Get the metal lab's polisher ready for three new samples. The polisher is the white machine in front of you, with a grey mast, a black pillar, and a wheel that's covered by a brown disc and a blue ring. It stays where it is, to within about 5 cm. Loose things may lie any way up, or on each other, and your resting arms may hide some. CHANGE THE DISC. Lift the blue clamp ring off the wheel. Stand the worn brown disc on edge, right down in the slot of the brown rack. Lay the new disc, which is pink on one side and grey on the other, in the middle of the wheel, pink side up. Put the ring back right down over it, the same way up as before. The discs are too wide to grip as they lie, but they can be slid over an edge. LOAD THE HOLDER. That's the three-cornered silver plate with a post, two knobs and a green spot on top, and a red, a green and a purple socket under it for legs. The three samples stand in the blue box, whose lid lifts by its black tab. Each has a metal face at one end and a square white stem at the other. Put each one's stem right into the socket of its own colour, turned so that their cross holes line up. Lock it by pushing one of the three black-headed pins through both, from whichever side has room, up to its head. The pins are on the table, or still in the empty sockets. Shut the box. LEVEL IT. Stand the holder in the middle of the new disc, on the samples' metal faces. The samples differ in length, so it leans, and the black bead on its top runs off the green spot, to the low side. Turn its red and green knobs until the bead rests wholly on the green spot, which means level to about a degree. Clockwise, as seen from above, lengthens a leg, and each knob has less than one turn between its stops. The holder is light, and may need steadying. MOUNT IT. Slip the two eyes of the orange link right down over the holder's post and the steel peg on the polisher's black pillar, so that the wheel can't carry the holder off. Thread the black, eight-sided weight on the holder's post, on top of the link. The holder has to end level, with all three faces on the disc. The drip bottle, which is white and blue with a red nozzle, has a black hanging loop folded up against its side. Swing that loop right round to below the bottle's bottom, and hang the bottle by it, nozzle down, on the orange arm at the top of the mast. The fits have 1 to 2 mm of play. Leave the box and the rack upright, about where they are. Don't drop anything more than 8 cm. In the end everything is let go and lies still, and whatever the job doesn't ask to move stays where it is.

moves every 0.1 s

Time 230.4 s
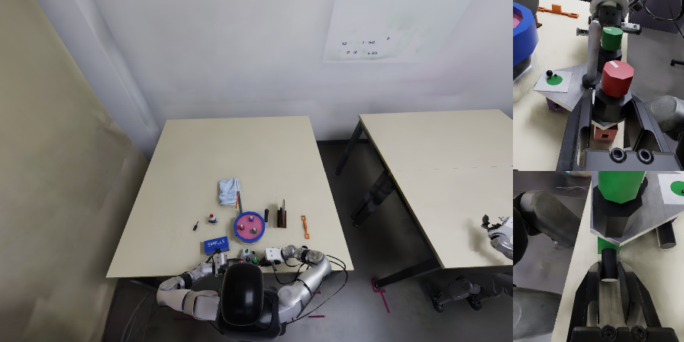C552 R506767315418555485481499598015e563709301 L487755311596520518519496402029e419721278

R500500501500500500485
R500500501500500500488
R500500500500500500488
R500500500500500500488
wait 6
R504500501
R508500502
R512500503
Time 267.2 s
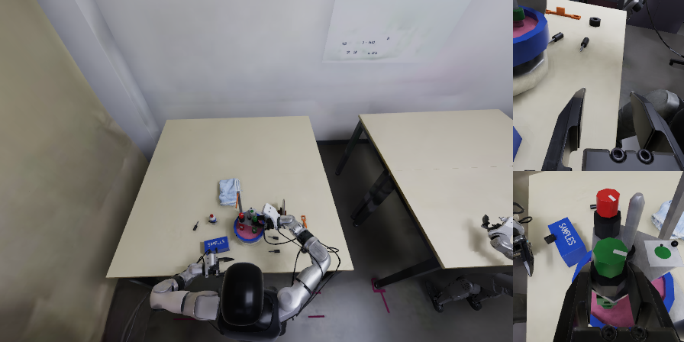C552 R497725351410538520526510596029e560695304 L477751310596520518519496402043e417714275

R498493501
R498493501
R498493501
R498493501
R498494501
R498495501
R498495501
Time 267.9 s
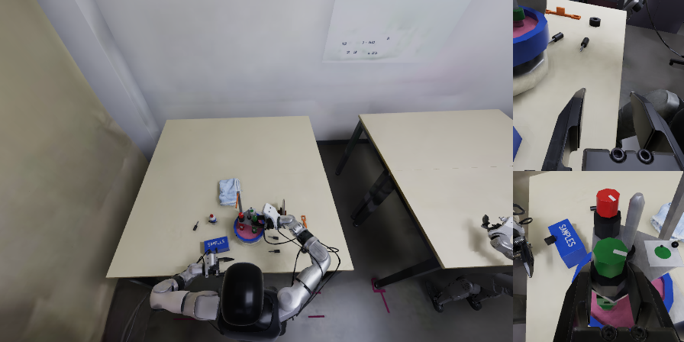C552 R497725351409537521526510596029e560695304 L477751310596520518519496402043e417714275

R499496501
R499496501
R499496501
R499496501
R499496501
R499496501
R499497501
hold
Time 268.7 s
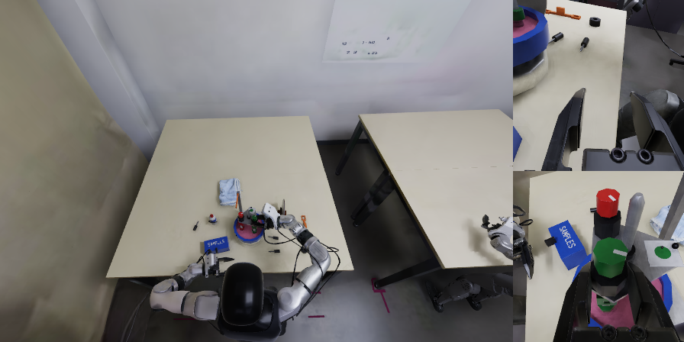C552 R497724351409536521526509596029e560695304 L477751310596520518519496402043e417714275

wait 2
R499502500
R498505499
R498508499
R498511498499500499490
R498509497
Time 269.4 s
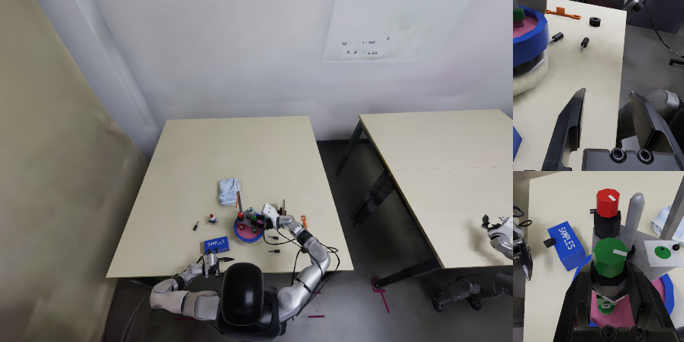C552 R496725351409535521526509596029e559696304 L477751310596520518519496402043e417714275

R499509497
R500510497
R501509498
R501507498
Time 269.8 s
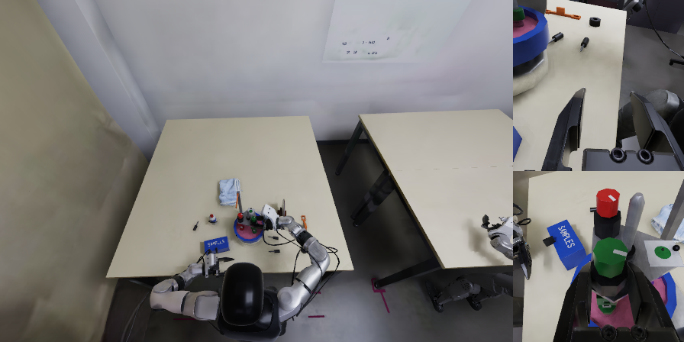C552 R496726351409535521526509596029e559696304 L477751310596520518519496402043e417714275

R501506498
R501506499
R501506499
R501505499
R501505499
R501505499
R501505499
R501505499
R501505499
R501505499
R501505499
R501505499
R501505499
R501504499
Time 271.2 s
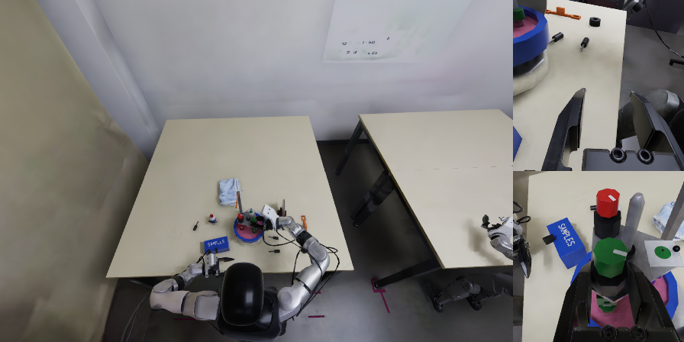C552 R496727351409536521526509596029e559697304 L477751310596520518519496402043e417714275

R501502499
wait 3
R500502500
R500503500
R500503500
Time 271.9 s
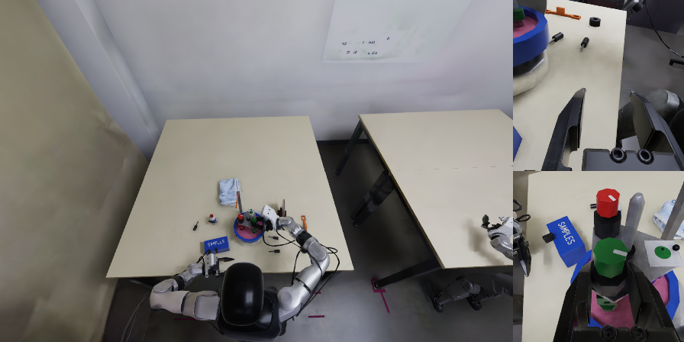C552 R496728351409537521526509596029e559697304 L477751310596520518519496402043e417714275

R500503500
R500503501
R500504501
R500504501
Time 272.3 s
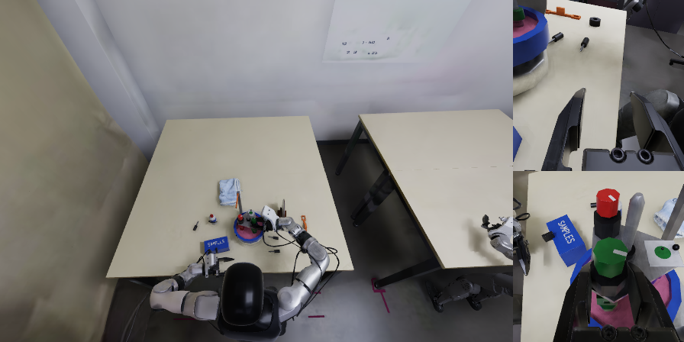C552 R496729351409537520525509596029e559698305 L477751310596520518519496402043e417714275

R501504501
R500503500
R500503501
R500503500
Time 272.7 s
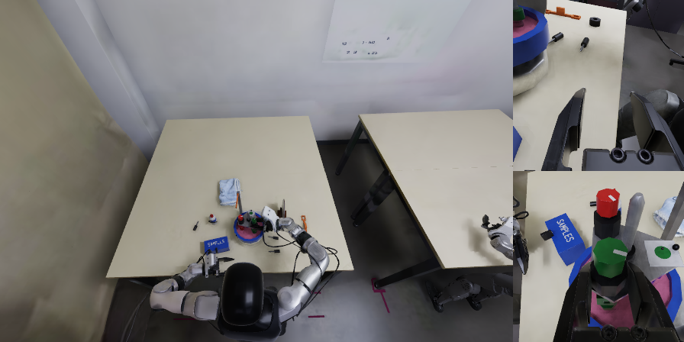C552 R496730351409537521526509596029e559698305 L477751310596520518519496402043e417714275

R500504500
R500503500
R500501501
hold
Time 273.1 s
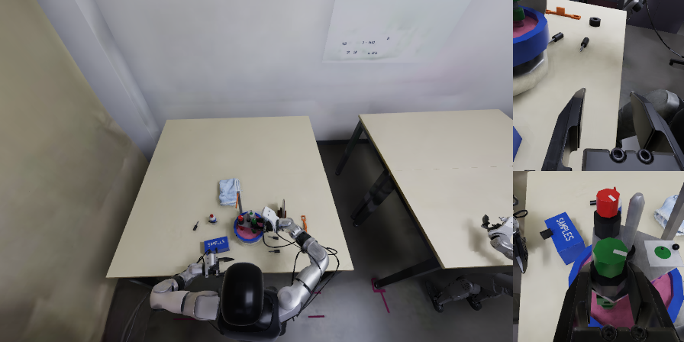C552 R496731351409537521526509596029e559699305 L477751310596520518519496402043e417714275

hold
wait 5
R500502500
R500504500
R500505500
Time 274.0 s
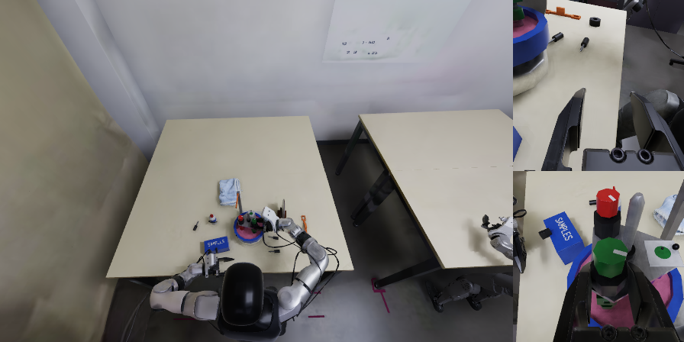C552 R496732351409536521526509596029e559699305 L477751310596520518519496402043e417714275

R500506500
R500506500
R500506500
R501504500
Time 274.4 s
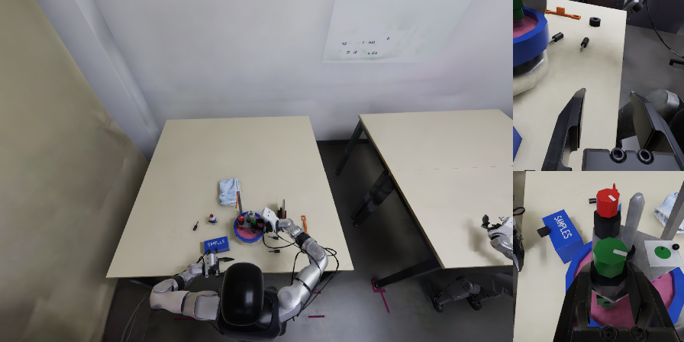C552 R496733351409536521526509596029e559700305 L477751310596520518519496402043e417714275

R501502499
R500502499
R500502499
R500502499
R500502499
R500502499
R500502499
R500502499
R500502499
R501502499
R500502499
R500502499
R500502499
R500502499
R500502499
R500502499
R500502499
R500502499
R500502499
R500502499
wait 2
L497489509502496497491
L495478518503492494491
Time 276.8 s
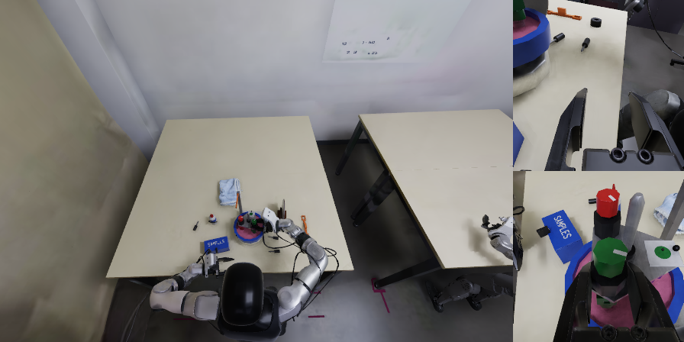C552 R496733351409536521526509596029e559700305 L476750311596519520521497402037e416713275

L490469532503486493494
L487467540503483493500
L480471551500479498500
L474475558497477501500
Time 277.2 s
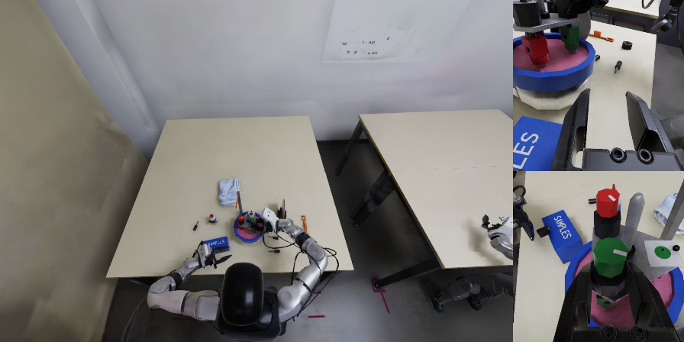C552 R496733351409536521526509596029e559700305 L471740325591514539540498408034e416709276

L466487561493475507500
L461497560489475510500
L452511556485474514500
L447518551483474515500
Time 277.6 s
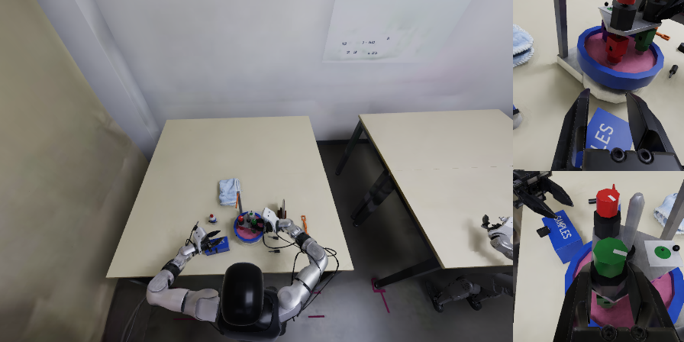C552 R496733351409536521526509596029e559700305 L458740343574532559564493424034e416705279

L441525543481473516500
L438528536480473516500
L435531527478473516500
L433533519477473516500
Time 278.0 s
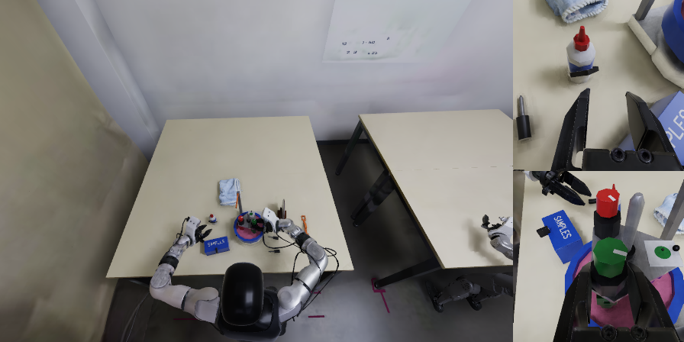C552 R496733351409536521526509596029e559700305 L439751355546559566585491448034e418705283

L437530510478475515500
L442526505481478514500
L456518502486483511500
L467512501490488508500
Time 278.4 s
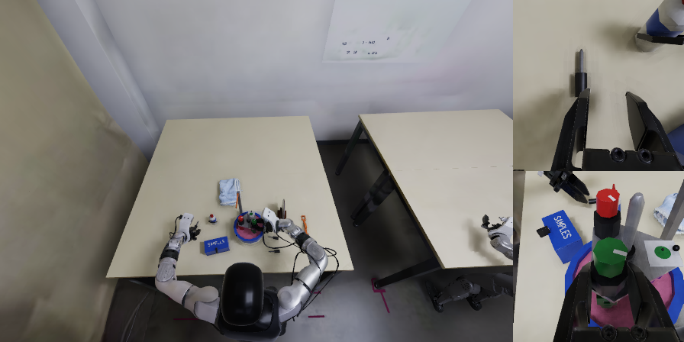C552 R496733351409536521526509596029e559700305 L422760356522578559595496470034e420707289

L479504500495492505500
L487500501498495503500
L491498502499497502500
L489499503498496503500
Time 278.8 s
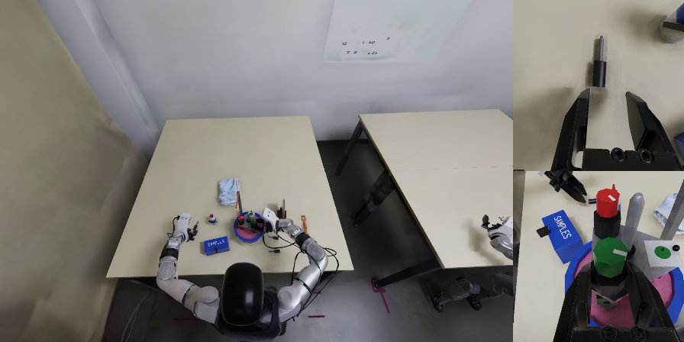C552 R496733351409536521526509596029e559700305 L418762355516582556597498475034e421707290

L491498504499497502500
L495497503
L497495503
L499495504
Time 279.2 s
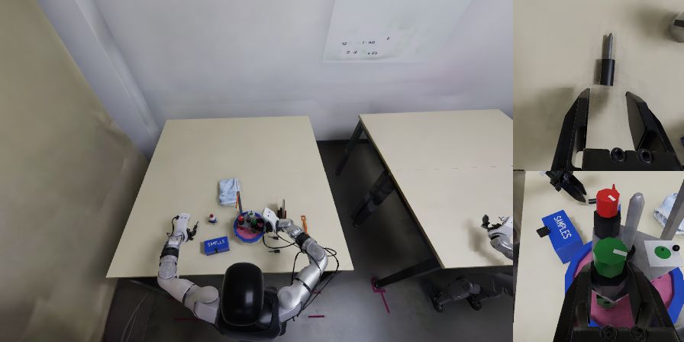C552 R496733351409536521526509596029e559700305 L417762355514583555597498477034e421708291

L498495504
L498495504
L498495504
L499495504
L499495504
L499495504
L499495504
L499495504
L499495504
L499495504
L499495504
L499496503
L499496503
L499496503
L499496503
L499496503
L499496503
L499496503
L499496503
L499496503
L499496503
L499496503
L499496503
L499496503
L499496503
L499496503
L500501507
L502505510
L501507511501501501500
L498503507
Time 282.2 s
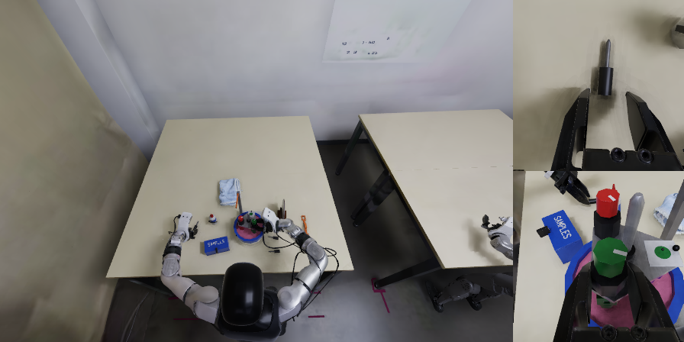C552 R496733351409536521526509596029e559700305 L418764358515582555597498477034e423709293

L498502506
L499503505
L501504507
L500504507
